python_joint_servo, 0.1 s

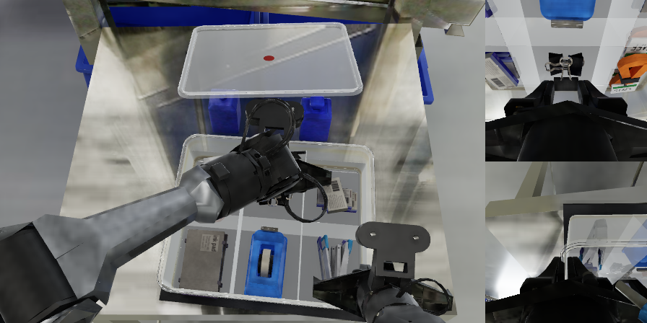R joints 67 75 -33 -44 50 100, 193 -147 66, 57 -3 -82, 7 100 1, 3. L joints -50 117 -89 20 52 -57, 345 -15 49, 40 -3 -91, 7 100 0, 32. Camera 7 -14 705, 49 6 -87, 4 -100 -5
right.servo_j([1.166, 1.312, -0.571, -0.770, 0.873, 1.751])
right.gripper.move(0.003)
left.servo_j([-0.879, 2.043, -1.547, 0.353, 0.901, -0.989])
left.gripper.move(0.032)

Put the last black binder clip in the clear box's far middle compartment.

right.gripper.move(0.000)
left.servo_j([-0.879, 2.034, -1.565, 0.345, 0.926, -0.976])
left.gripper.move(0.045)
